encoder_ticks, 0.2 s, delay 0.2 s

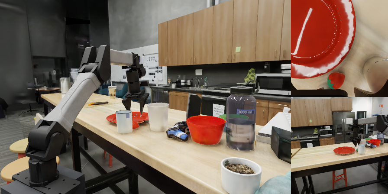R joints 5 140 138 -77 1 -8, 475 28 79, 20 -1 -98, 21 -98 5, 61. Camera -258 -463 268, 86 50 -13, 50 -86 -3
2100,3643,3624,1175,2063,1959,61

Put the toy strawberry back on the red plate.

2102,3661,3621,1174,2058,1961,62
